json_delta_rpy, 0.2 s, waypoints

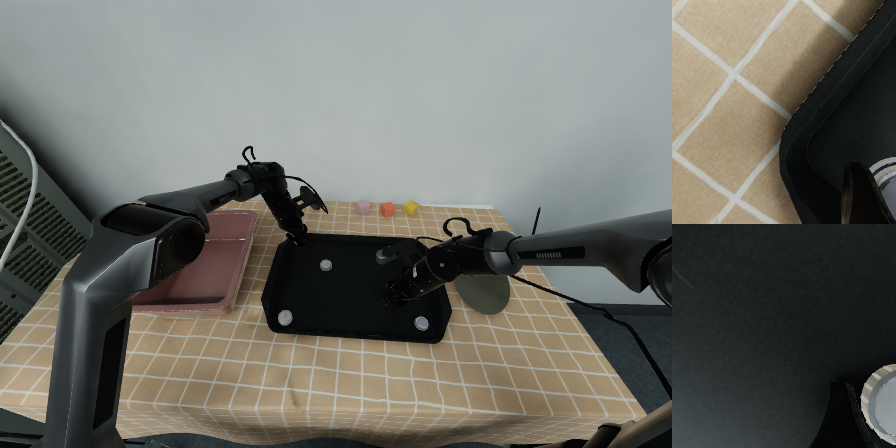R 310 -145 16, 28 14 -95, 45 -89 0, 41. L 470 108 43, 13 -20 -97, -84 -54 0, 28. Camera -2 13 534, 73 -1 -68, -1 -100 0

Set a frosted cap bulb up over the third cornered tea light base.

{"right": {"position": {"x": 0.1, "y": 0.1, "z": 0.0}, "grip": 0.40}, "left": {"grip": 0.17}}
